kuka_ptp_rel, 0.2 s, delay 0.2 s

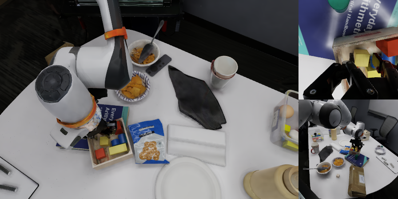R joints -2 59 2 -73 0 133 -12, 741 -3 94, 0 3 -100, -17 99 3, 40. Camera 922 167 732, -45 -2 -89, -2 100 -1

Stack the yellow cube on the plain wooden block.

PTP_REL {A1 -0.18, A2 0.23, A3 0.24, A4 -0.08, A5 -0.09, A6 0.17, A7 -0.40}
GRIP(40.9)
